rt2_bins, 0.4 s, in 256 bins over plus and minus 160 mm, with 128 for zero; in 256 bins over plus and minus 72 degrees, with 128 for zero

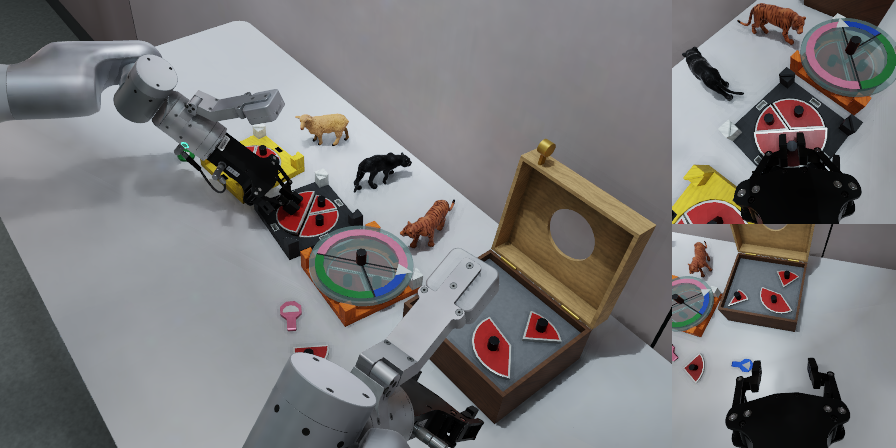R 475 -303 153, 68 19 -71, 26 -97 -1, 56. L 574 116 32, 51 -60 -61, -76 -64 0, 12. Camera 203 -529 717, 41 58 -70, 82 -57 0

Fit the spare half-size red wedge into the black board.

0 128 128 128 128 128 128 48 126 130 126 128 129 128 255
